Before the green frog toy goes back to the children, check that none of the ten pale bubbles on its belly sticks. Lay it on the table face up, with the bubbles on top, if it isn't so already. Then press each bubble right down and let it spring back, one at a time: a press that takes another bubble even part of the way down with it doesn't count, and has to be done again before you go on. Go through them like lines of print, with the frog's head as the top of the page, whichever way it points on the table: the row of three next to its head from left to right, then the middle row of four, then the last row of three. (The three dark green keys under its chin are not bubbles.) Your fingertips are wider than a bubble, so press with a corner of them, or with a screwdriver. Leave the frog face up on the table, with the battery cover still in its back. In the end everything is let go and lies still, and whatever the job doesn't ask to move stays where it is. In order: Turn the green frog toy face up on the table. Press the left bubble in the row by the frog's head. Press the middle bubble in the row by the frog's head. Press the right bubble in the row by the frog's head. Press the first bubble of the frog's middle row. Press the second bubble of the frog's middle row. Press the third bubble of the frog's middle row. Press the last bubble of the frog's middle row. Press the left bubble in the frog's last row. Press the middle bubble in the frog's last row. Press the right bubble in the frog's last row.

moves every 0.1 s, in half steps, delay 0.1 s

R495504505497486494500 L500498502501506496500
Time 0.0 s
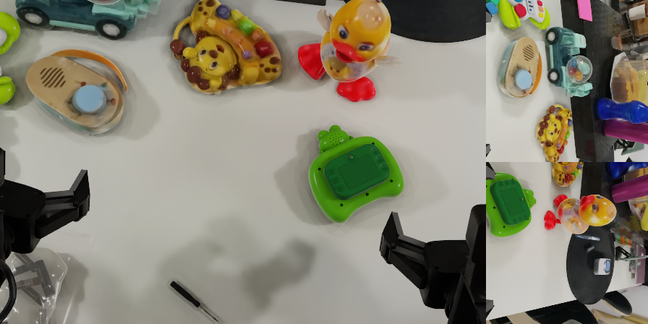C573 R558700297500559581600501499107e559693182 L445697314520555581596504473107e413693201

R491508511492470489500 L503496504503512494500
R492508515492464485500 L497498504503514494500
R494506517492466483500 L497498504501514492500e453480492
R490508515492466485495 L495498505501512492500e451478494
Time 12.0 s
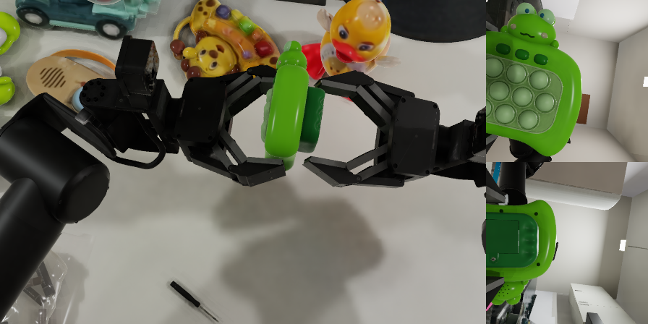C573 R518671312403482513516487598080e598673223 L519677313597482485482487402091e417691250

R556510495500504498515 L496514501500498512490
R569510491497506496511 L492526499499496524490e461486507
R565510491497508496508 L491526495501496524490e461486507
R563508486495514495505 L491526493501496526490
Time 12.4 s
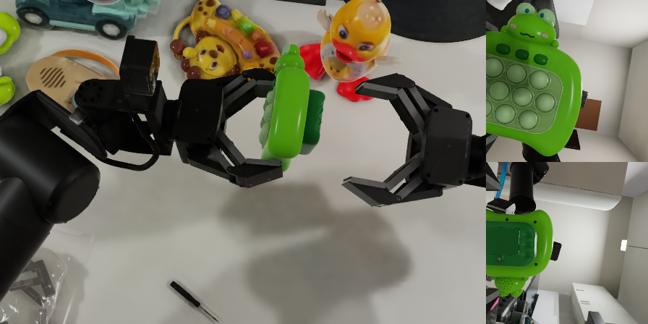C573 R529673310403484516518488598095e602670219 L517681313599494488487485402091e413690251

R565508475491518491500 L489534493500494532490
R546506480493514493500 L491520495501496522490
R539504477491518491500 L491520495501496524490
R548504467487526490500 L489536495500494532490
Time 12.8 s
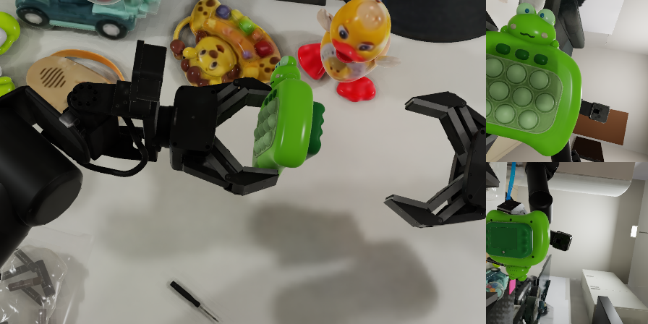C573 R539674306405490529530492595097e610660209 L516687313599513492494481402091e407687252

R559506458484528486506 L485536494503494536490
R555508456484528486506 L485536494501494536490
R554508454484528484507 L485536494501494536490
R554512452482526484500 L485536496503494536490
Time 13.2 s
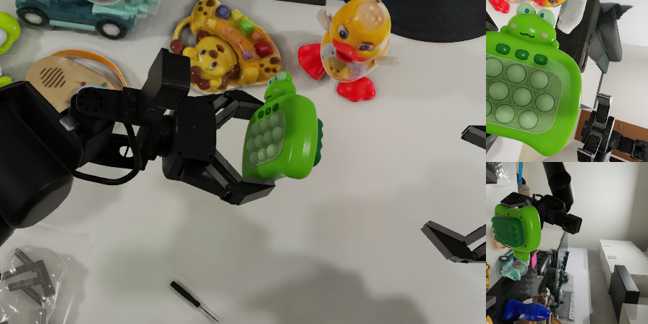C573 R552673298413502550550497587104e618639201 L512696312592538497505481402091e404684255

R528514468487514490500 L485534494501494536490
R506518483491502495500 L485534496501492536490
R499506496 L487534496503492536490
L489534495501494536490
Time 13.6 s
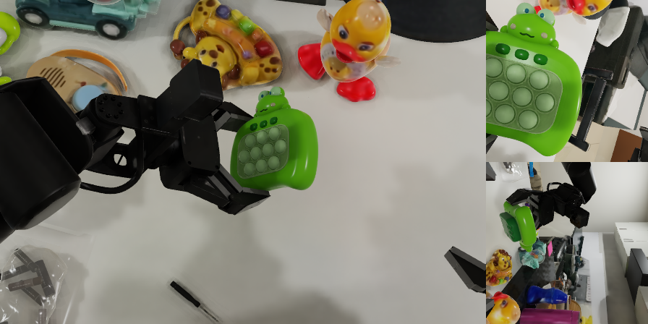C573 R555675294417509554555500584105e621621204 L509705311579561502516483403091e405681260

L489534495501494534490
L488532498503494534490
L487534496501494536490
L488534498501494536490
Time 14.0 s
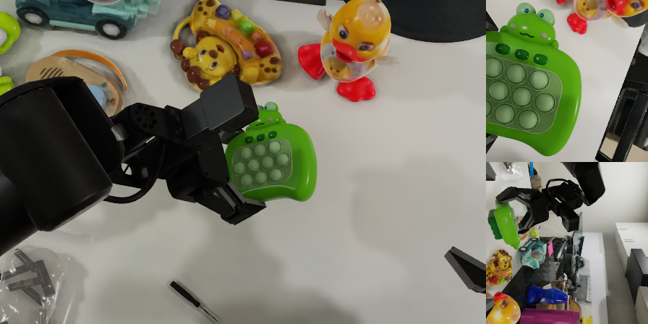C573 R555675294417509555555500584105e621621204 L506712310560580505525488404091e411678267

L488534498501494536490
L486536498499494536490
L475538507502490542490e521416580
L469542508502488546490e536424570
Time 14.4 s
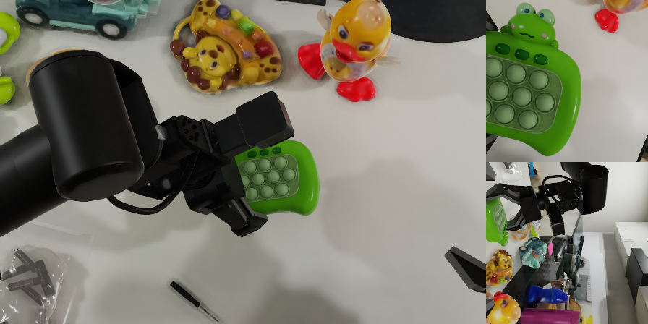C573 R555675294417509555555500584105e621621204 L504720308541591506530493405091e418671277

L471542508500488546490e552436558
L473542506500490546490e562452544
L483542508501496526490
L493546505501500508490
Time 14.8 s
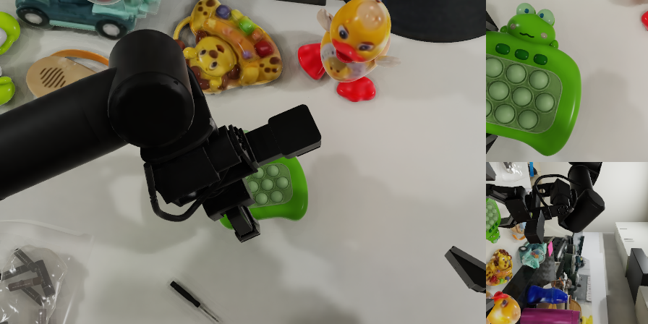C573 R555675294417509555555500584105e621621204 L500728308516598508537502407091e425662285

L496538503
L497528496e491482509
L498516500e490470515
L489510508
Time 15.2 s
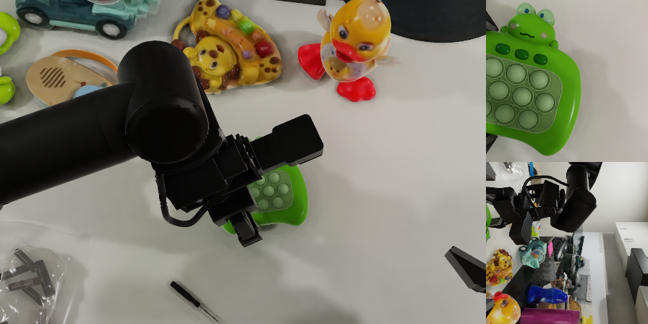C573 R555675294417509555555500584105e621621204 L501734308516598508537501407091e425662286

L493506505502500502517
L492504503500500502517
L494494503500500502514e492466515
L494486503e492458519
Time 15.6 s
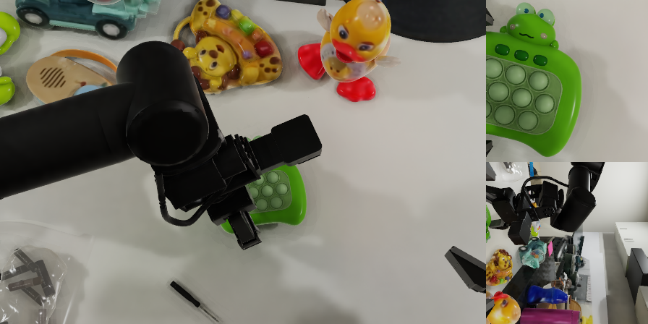C573 R555675294417509555555500584105e621621204 L501734307516598507537500407107e425658287

L489462510
L493448505
L497454506
L499468510508500485473e458472504
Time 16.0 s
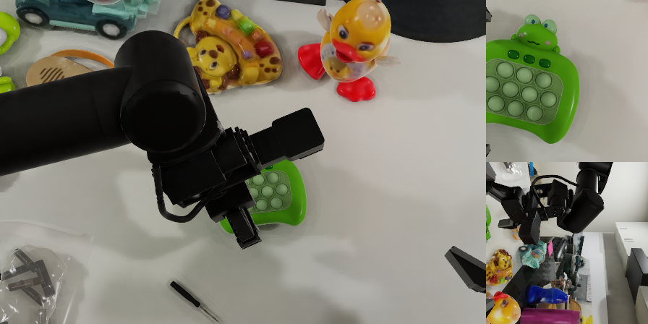C573 R555675294417509555555500584105e621621204 L500726308515599508537502407107e421652289

L500476512512500472473e424484490
L490480513514502470460
L497480506512502468469
L497482504510500470460
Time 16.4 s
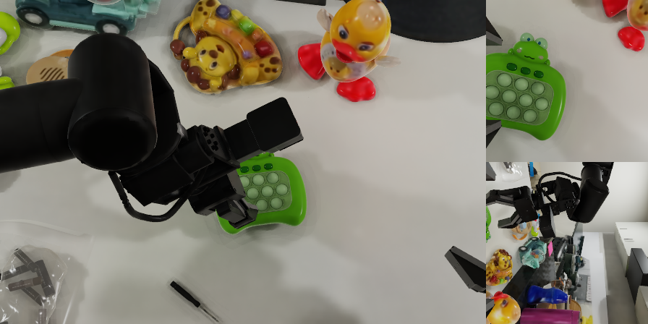C573 R555675294417509555555500584105e621621204 L501720311537592516537502407061e409650287

L496484503509500475466
L496488503507500479479
L499490504506500481466
L497490504506500483471
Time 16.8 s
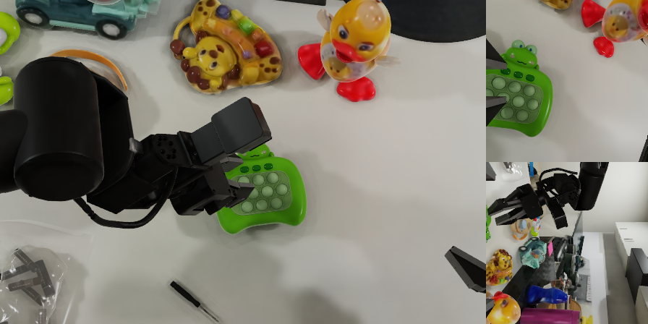C573 R555675294417509555555500584105e621621204 L502717312552583521537500407017e398652281

L497490504508500483484
L496492503506500485500
L496500499501500494500
L496502499
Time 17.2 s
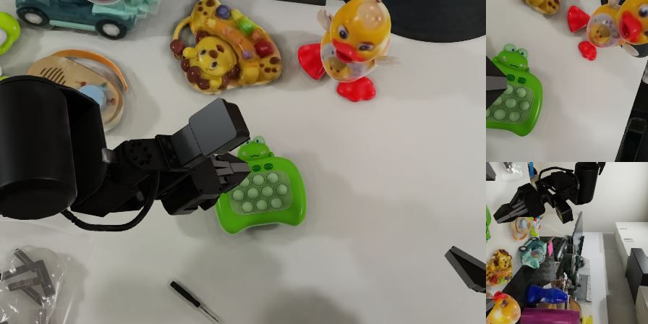C573 R555675294417509555555500584105e621621204 L502715312560576524537500407000e393653277

hold
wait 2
L510508501
L523516503
L516524502
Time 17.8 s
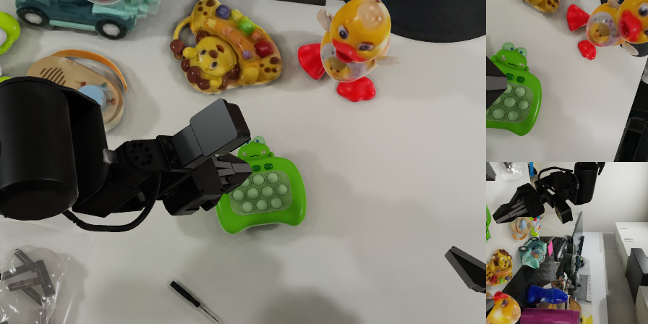C573 R555675294417509555555500584105e621621204 L504716312560576524537500407000e394654277

L504530501
L498536500
L498538498
L498526498
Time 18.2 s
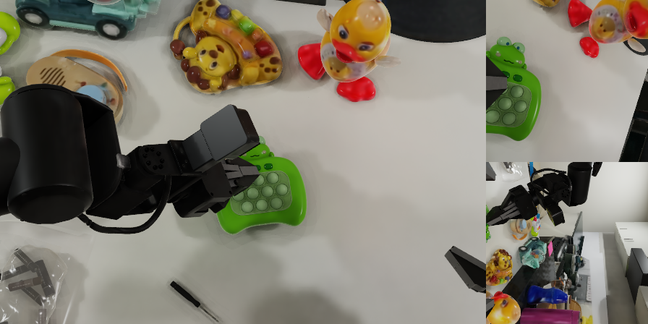C573 R555675294417509555555500584105e621621204 L505722313560576524537500407000e396656278

L497514496
L497494494
L499478494
L518466500
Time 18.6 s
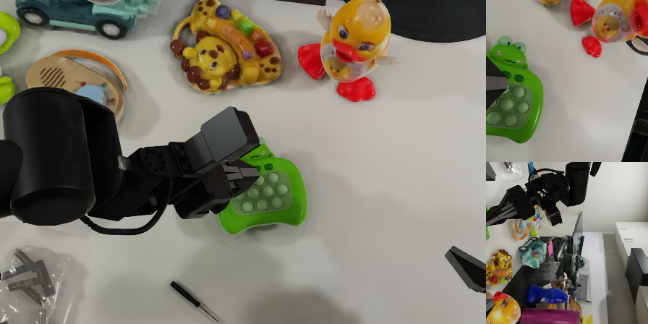C573 R555675294417509555555500584105e621621204 L505721312560577523537499407000e397656278

L536462509
L527476506e521508509
L507492507e506508499
hold
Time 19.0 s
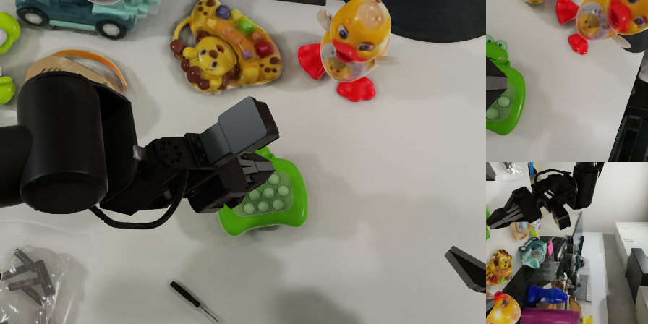C573 R555675294417509555555500584105e621621204 L509716313560577524537500407000e400656280

hold
L500516500
L504532497
L501542494
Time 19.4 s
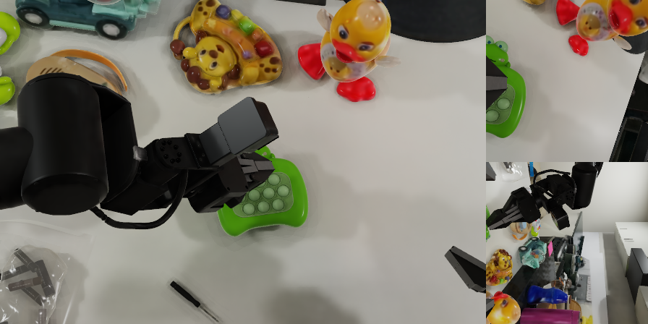C573 R555675294417509555555500584105e621621204 L510718313560576524537500407000e400657279

L499542496
L498526498
L497514496
L497494494
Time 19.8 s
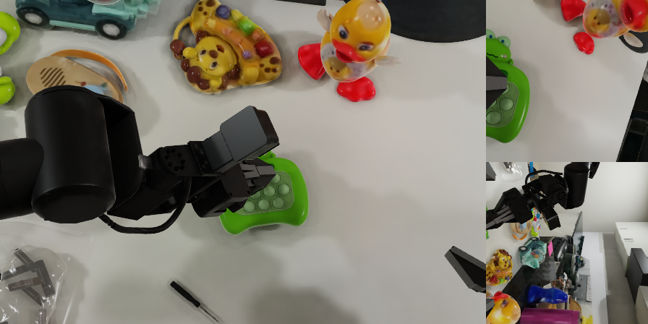C573 R555675294417509555555500584105e621621204 L510722313560576524537500407000e401659279

L499476494
L518464500
L536462509
L529476506
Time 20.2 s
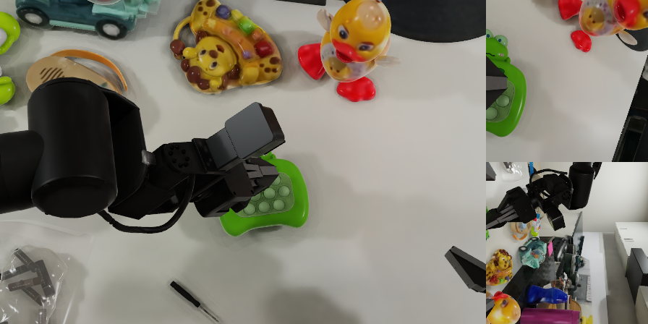C573 R555675294417509555555500584105e621621204 L513717312560577523537499407000e402658280

L509492505e508508501
L499500504e501508496
hold
hold
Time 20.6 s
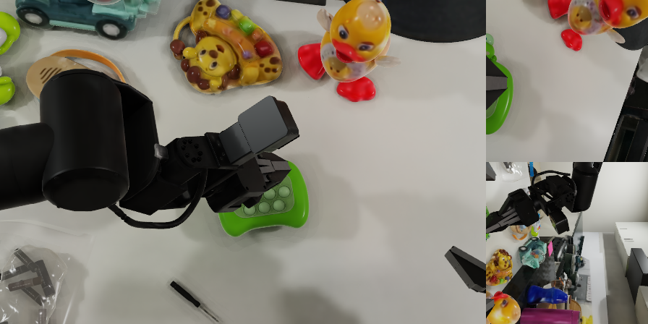C573 R555675294417509555555500584105e621621204 L515716313560576524537500407000e405659281

L500518500
L502534500
L501542494
L499540496
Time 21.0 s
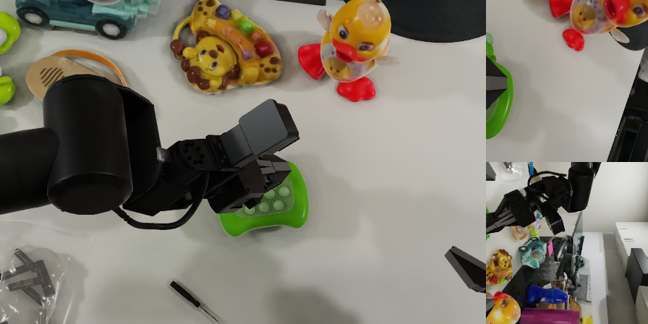C573 R555675294417509555555500584105e621621204 L515720313560576524537500407000e405660280

L500524498
L497514494
L497494492
L497476492
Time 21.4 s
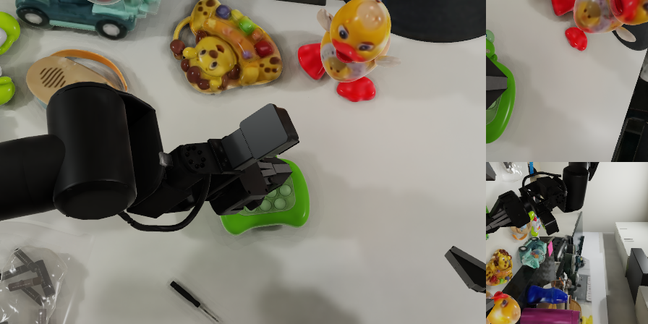C573 R555675294417509555555500584105e621621204 L515722314560576524537500407000e404661280

L480478487
L464486487
L459498483
L472498484e471504480
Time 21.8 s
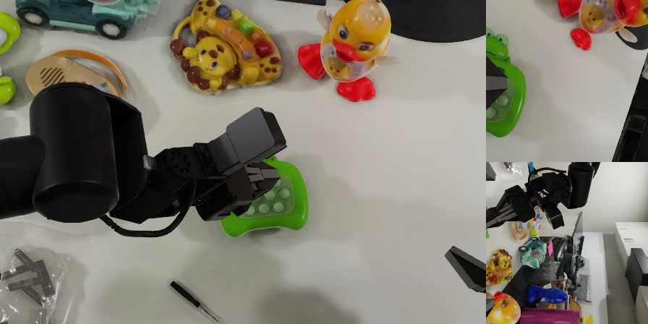C573 R555675294417509555555500584105e621621204 L509719311560577524537500407000e400659278

L482498488e482506484
L478486487
L468472484
L477480491
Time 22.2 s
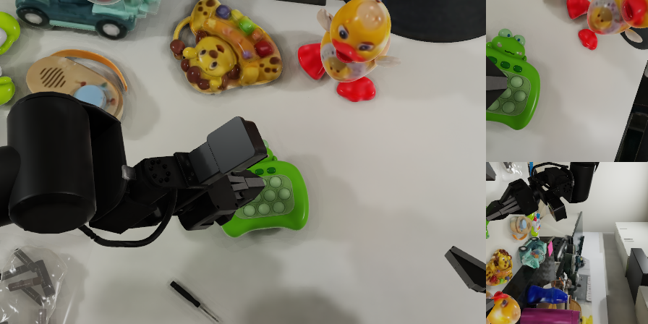C573 R555675294417509555555500584105e621621204 L504717307560577523537499407000e396659276

L492490499
hold
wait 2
L500516500
L498534498
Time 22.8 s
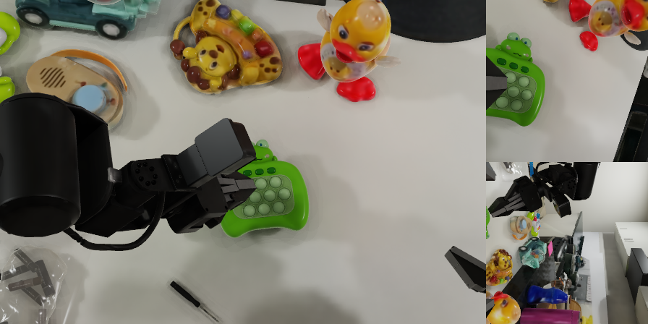C573 R555675294417509555555500584105e621621204 L504716308560576524537500407000e394658274

L497546494
L499542494
L501526496
L499514494
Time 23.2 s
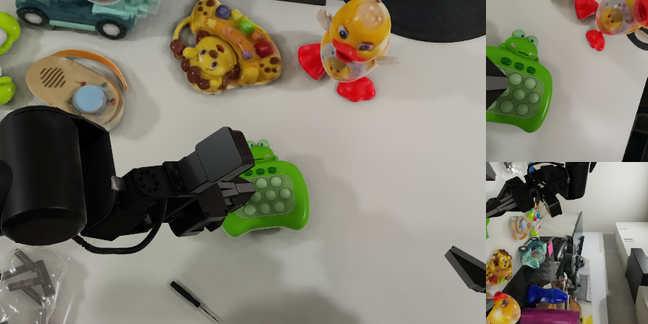C573 R555675294417509555555500584105e621621204 L504722308560576525537501407000e394660274

L499494494
L499476494
L520466497
L537462505
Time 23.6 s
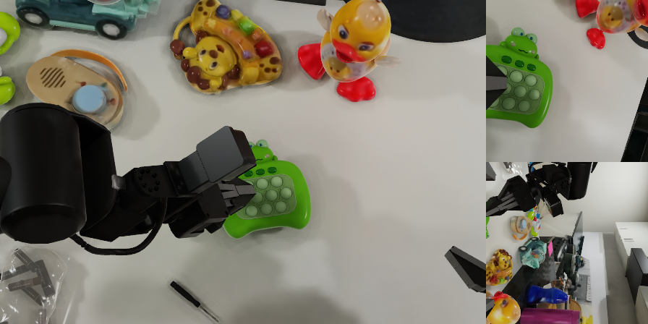C573 R555675294417509555555500584105e621621204 L504719307559577524537500407000e395659274

L531476502
L509492505e508508501
Le501510496
hold
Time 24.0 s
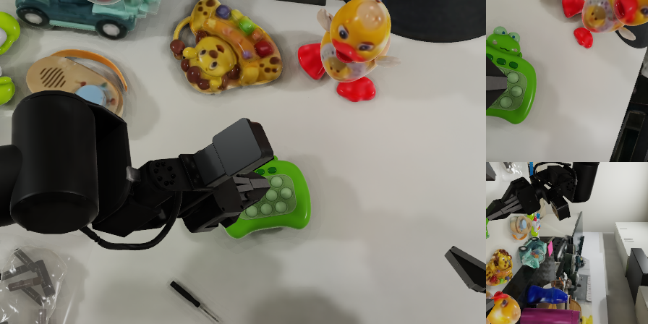C573 R555675294417509555555500584105e621621204 L508716307560577524537500407000e398660276

hold
hold
L504516499
L506532499
L503542496
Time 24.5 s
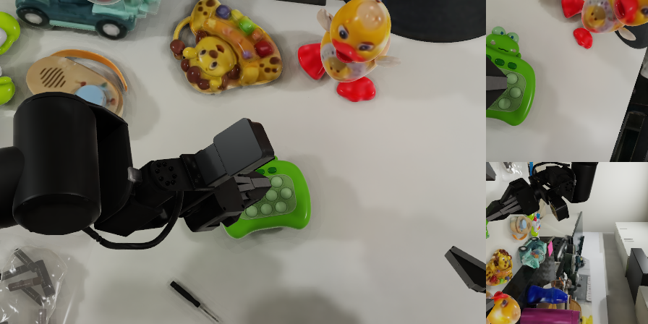C573 R555675294417509555555500584105e621621204 L509719308560576524537500407000e398661276

L501542496
L499524496
L497512494
L495496493
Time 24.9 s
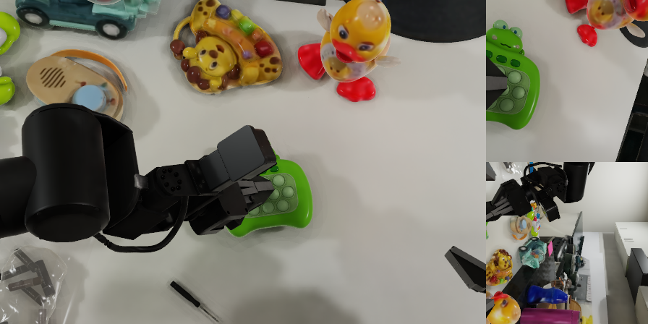C573 R555675294417509555555500584105e621621204 L509722308561576525537501407000e399663275

L495478493
L516466500
L538460509
L531476506
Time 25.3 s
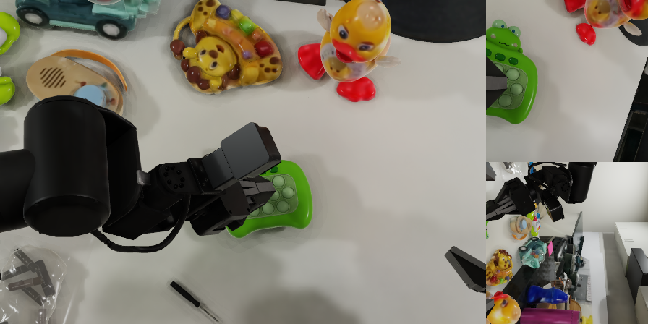C573 R555675294417509555555500584105e621621204 L512717307560577523537500407000e401662277

L509490505e510508499
L499500504e501508496
hold
hold
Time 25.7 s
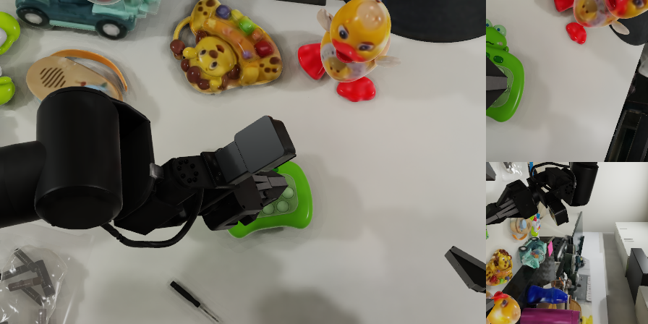C573 R555675294417509555555500584105e621621204 L514716308560577524537500407000e403663277

L502516502
L504532501
L501542496
L499542496
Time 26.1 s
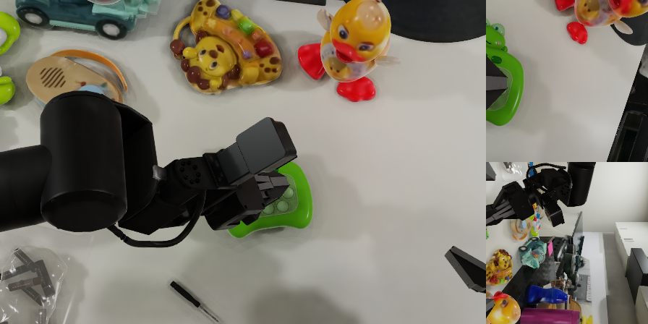C573 R555675294417509555555500584105e621621204 L514721309560576524537500407000e404664277

L499526496
L499514494
L495494493
L493478491
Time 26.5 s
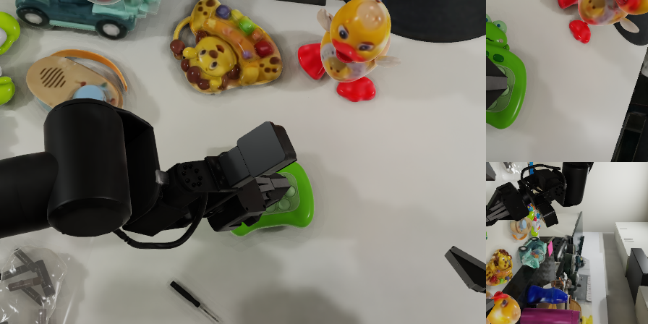C573 R555675294417509555555500584105e621621204 L514722309560576524537500407000e405665277

L516466498
L542460509
L533474506
L511490505e510508499
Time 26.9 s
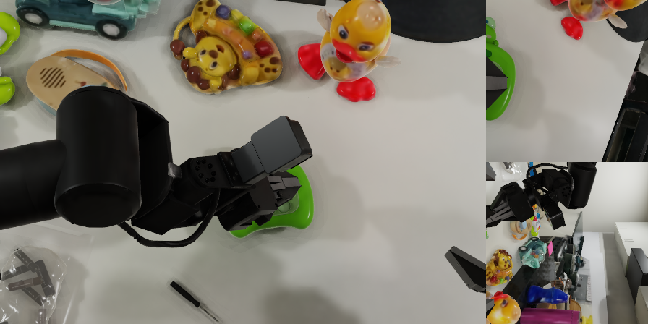C573 R555675294417509555555500584105e621621204 L519716308560576523537500407000e408664279

L498500502e501508494
hold
hold
L502518500
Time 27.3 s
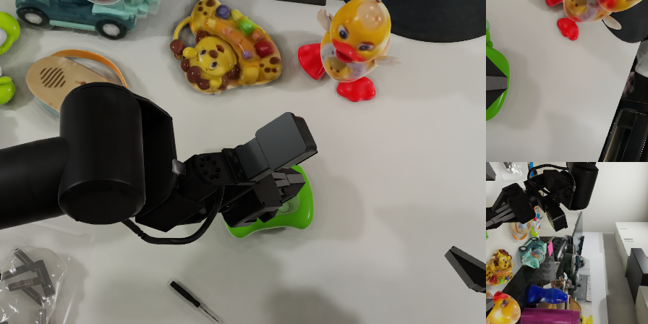C573 R555675294417509555555500584105e621621204 L519716309560577524537500407000e409665279

L504534499
L501542496
L499540496
L499524496
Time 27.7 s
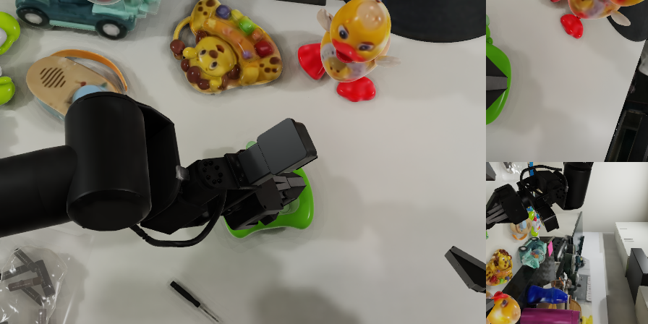C573 R555675294417509555555500584105e621621204 L520722309560576524537500407000e409667278

L497514494
L495494493
L493476493
L476478485
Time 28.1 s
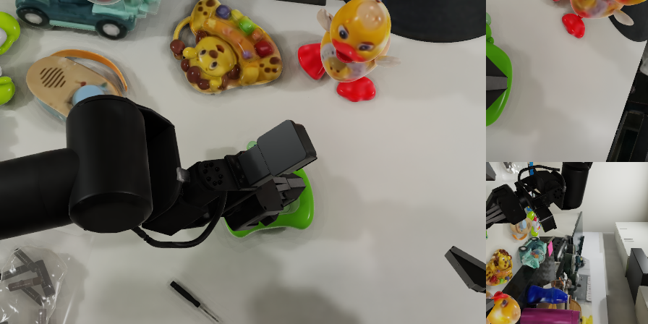C573 R555675294417509555555500584105e621621204 L519721308560577523537499407000e408667277

L464486487
L461498483
L472498484e473506479
L485498490e486508486
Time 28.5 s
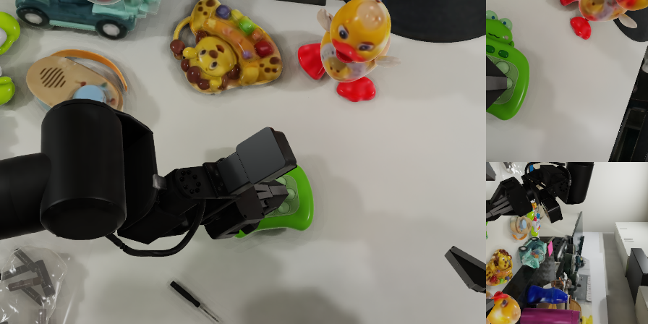C573 R555675294417509555555500584105e621621204 L512719305560577524537500407000e402665275

L480486489
L468474484
L477480491
L492494497
